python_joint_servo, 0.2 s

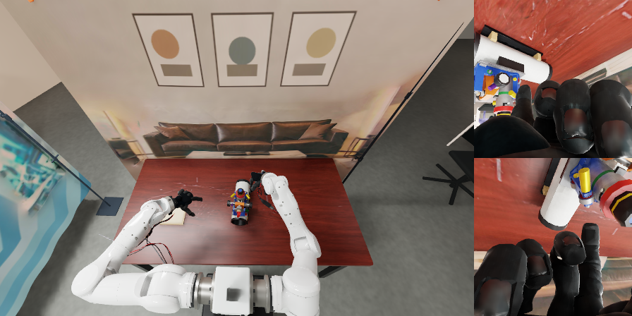R joints -48 -69 64 -98 -53 19 75, 500 -78 299, -41 52 -75, -84 12 54, 47, tips -62 -126 167, -33 -179 166, -30 -151 102, -14 -149 95, -2 -130 70. L joints 100 -10 -87 -113 25 -22 -12, 412 254 246, -14 -40 -91, 94 -34 1, 73, tips -57 112 204, -35 196 198, -1 133 118, 2 131 100, 14 126 83. Camera -71 -30 1282, 63 4 -77, 4 -100 -2
right.servo_j([-0.843, -1.206, 1.123, -1.706, -0.918, 0.327, 1.301])
right.gripper.move(0.047)
right.move_thumb(-0.062, -0.126, 0.167)
right.move_index(-0.033, -0.179, 0.166)
right.move_middle(-0.030, -0.151, 0.102)
right.move_ring(-0.014, -0.149, 0.095)
right.move_little(-0.002, -0.130, 0.070)
left.servo_j([1.741, -0.174, -1.523, -1.964, 0.442, -0.376, -0.209])
left.gripper.move(0.073)
left.move_thumb(-0.057, 0.112, 0.204)
left.move_index(-0.035, 0.196, 0.198)
left.move_middle(-0.001, 0.133, 0.118)
left.move_ring(0.002, 0.131, 0.100)
left.move_little(0.014, 0.126, 0.083)

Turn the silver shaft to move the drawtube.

right.servo_j([-0.840, -1.169, 1.120, -1.641, -0.840, 0.417, 1.324])
right.gripper.move(0.049)
right.move_thumb(-0.061, -0.126, 0.167)
right.move_index(-0.033, -0.178, 0.166)
right.move_little(-0.003, -0.130, 0.070)
left.gripper.move(0.075)
left.move_index(-0.034, 0.196, 0.198)
